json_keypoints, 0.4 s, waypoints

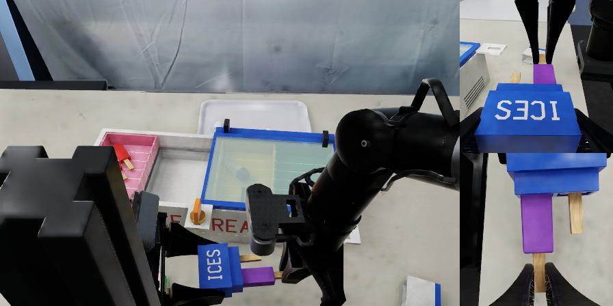R 134 -116 135, -3 28 -96, 99 12 1, 8. L 135 -15 127, 13 -95 -27, -99 -13 -3, 63. Camera -157 -48 592, 75 2 -66, 3 -100 0
{"right": {"points": [136.8, -149.6, 250.1, 119.6, -117.3, 134.9, 147.7, -113.8, 135.2]}, "left": {"points": [119.7, 99.1, 160.2, 93.9, -20.4, 126.0, 176.5, -10.0, 128.6]}}

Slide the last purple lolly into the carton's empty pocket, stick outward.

{"right": {"points": [135.6, -133.9, 250.3, 122.8, -100.8, 135.2, 142.6, -98.3, 135.5]}, "left": {"points": [119.6, 99.0, 160.2, 113.6, -18.0, 126.7, 156.1, -12.8, 128.0]}}
